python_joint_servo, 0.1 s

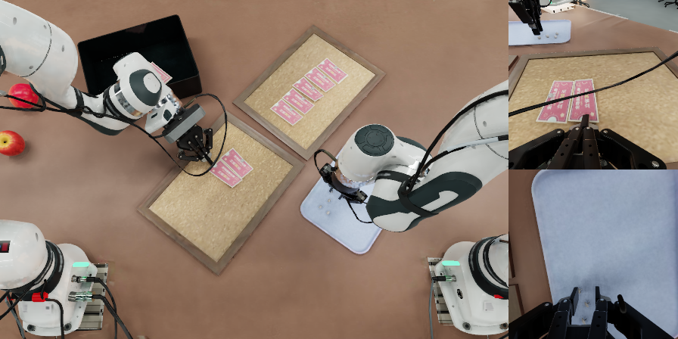R joints 38 9 15 -159 -13 168 110, 205 -204 28, 0 1 -100, -69 -73 -1, 29. L joints 2 37 -33 -129 -42 137 144, 299 152 19, -54 -55 -64, -71 70 0, 0. Camera -91 12 1038, 34 1 -94, 0 -100 -1
right.servo_j([0.669, 0.159, 0.268, -2.767, -0.225, 2.937, 1.920])
right.gripper.move(0.029)
left.servo_j([0.035, 0.641, -0.579, -2.257, -0.738, 2.383, 2.515])
left.gripper.move(0.000)

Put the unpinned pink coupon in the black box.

right.servo_j([0.667, 0.164, 0.269, -2.763, -0.225, 2.932, 1.918])
left.servo_j([0.031, 0.637, -0.588, -2.267, -0.749, 2.394, 2.514])
